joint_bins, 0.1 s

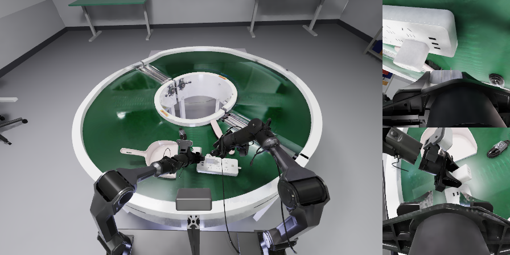R joints 12 96 -76 45 67 109, 331 -97 194, 13 68 -72, 93 -35 -16, 47. L joints -38 107 -60 -4 -3 -23, 378 -14 83, 70 -43 -57, 31 90 -30, 47. Camera -126 -11 837, 68 2 -73, -1 -100 -3

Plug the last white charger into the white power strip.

126 125 132 135 128 128 144 122 125 143 125 97 153 10
